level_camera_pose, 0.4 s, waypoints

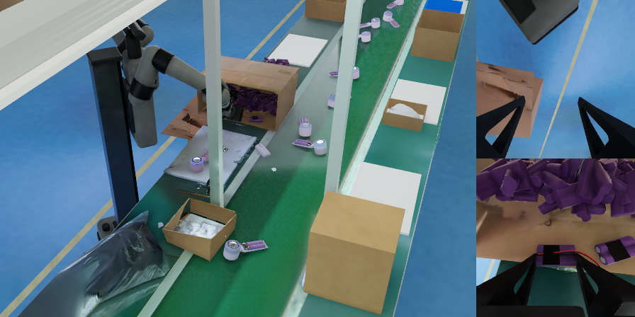R -20 1425 2341, 21 70 68, 95 1 -30, 66. L -526 1441 2543, 0 100 1, -98 0 19, 89. Base. Camera 1449, 0 58 81, 100 0 0
R495856835521570568595501470066 L369860886500600501402500519089 B500500500

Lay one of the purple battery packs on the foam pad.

R495856835521570569596500470056 L369860886500600501402500520089
